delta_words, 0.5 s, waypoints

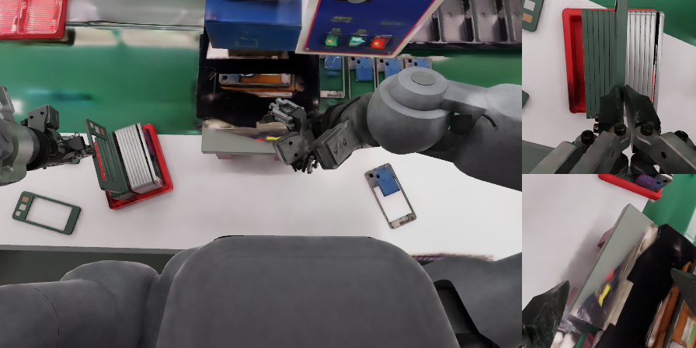R 23 630 178, -53 84 12, -51 -42 75, 87. L -358 685 169, 4 98 21, 94 -11 31, 6. Camera 880, 0 98 18, 100 0 0

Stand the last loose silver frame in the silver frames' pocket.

R right 90 down 39 near 4 tipnear 17 cw 28 tipright 5 open 1 L left 23 down 12 away 6 tipnear 2 ccw 1 tipleft 6 close 6
